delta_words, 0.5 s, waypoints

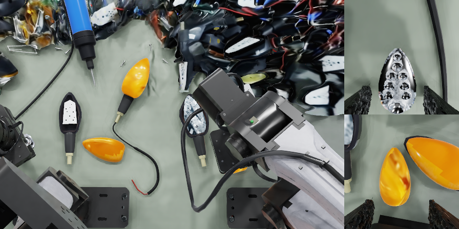R 111 827 107, 3 100 2, 97 -3 26, 55. L -288 869 119, 1 100 -1, -54 1 84, 52. Camera 882, -1 98 20, 100 1 0

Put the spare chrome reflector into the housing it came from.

R left 3 down 3 near 4 tipnear 2 tipleft 1 open 1 L left 2 away 2 tipaway 0 open 1
